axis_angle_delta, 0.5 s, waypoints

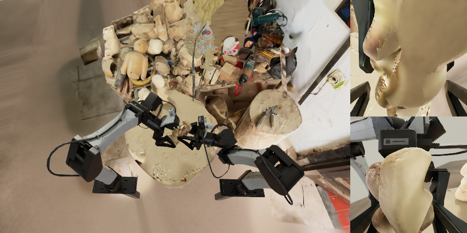R 192 -6 237, 14 98 14, 93 -8 -35, 63. L 185 25 206, -30 -76 -58, -93 10 35, 98. Camera -123 21 995, 46 0 -89, 2 -100 1

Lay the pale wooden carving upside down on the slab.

right position: 0.0 0.0 0.0; rotation: -0.56 0.77 -0.31 0.1; gripper: 5.3
left position: 0.0 0.0 0.0; rotation: -0.37 -0.87 0.34 1.0; gripper: 6.4
